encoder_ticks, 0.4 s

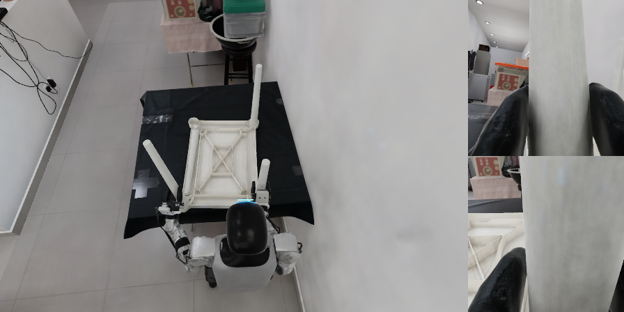R joints 0 -7 30 -53 0 43 -37, 284 -94 201, 100 -9 -3, -9 -100 2, 46. L joints -6 14 26 17 -45 -29 -46, 295 282 186, 87 -10 49, -22 -96 18, 38. Camera -186 40 1159, 55 -2 -84, -5 -100 -1
2049,1973,2391,1450,2044,2535,1631,46,1985,2207,2341,2246,1538,1718,1524,38

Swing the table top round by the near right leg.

2041,1977,2406,1446,2040,2538,1625,0,1993,2209,2347,2250,1526,1704,1506,0
